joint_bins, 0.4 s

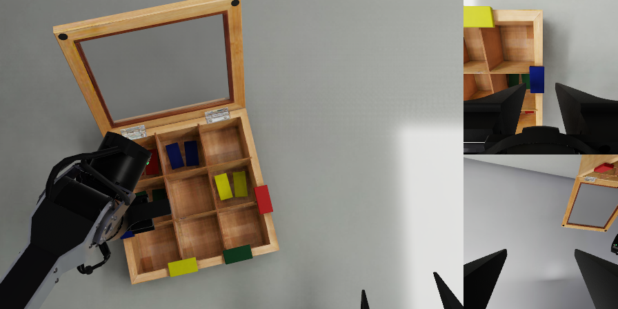R joints 15 3 2 -2 2 -7, 234 -236 223, 98 22 -5, -22 97 -12, 88. L joints -26 113 85 -62 -1 -38, 330 132 101, 1 1 -100, -20 98 1, 41. Camera 297 -3 869, 17 -4 -98, -2 -100 4

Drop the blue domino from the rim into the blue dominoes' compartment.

128 128 128 128 128 128 255 128 130 121 138 128 128 118
